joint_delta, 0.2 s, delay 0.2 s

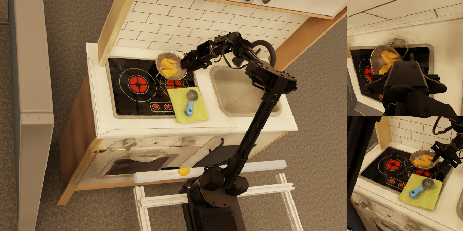R joints -16 36 -3 31 64 -27, 385 -37 38, 6 45 -89, -7 -89 -45, 21. Camera -208 498 864, 41 -44 -80, -19 -90 40

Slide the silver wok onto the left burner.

R503502515500499497499
